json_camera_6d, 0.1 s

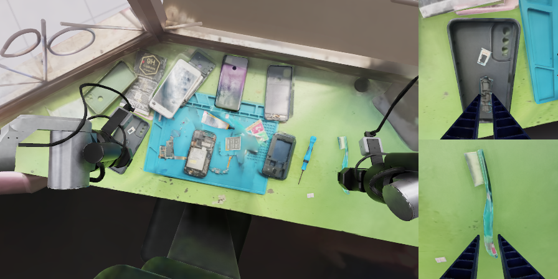R 384 105 742, 0 -1 100, 100 4 0, 31. L -251 29 744, 0 -1 100, 87 49 1, 19. Camera 758, 0 1 -100
{"right": {"position": [0.384, 0.105, 0.742], "rotation": [0.038, -0.999, -0.010, 0.999, 0.038, 0.000], "gripper": 0.031}, "left": {"position": [-0.251, 0.029, 0.744], "rotation": [0.490, -0.872, -0.009, 0.872, 0.490, 0.005], "gripper": 0.019}}

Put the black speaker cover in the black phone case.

{"right": {"position": [0.385, 0.105, 0.742], "rotation": [0.037, -0.999, -0.010, 0.999, 0.037, 0.001], "gripper": 0.032}, "left": {"position": [-0.251, 0.028, 0.744], "rotation": [0.491, -0.871, -0.010, 0.871, 0.491, -0.002], "gripper": 0.034}}
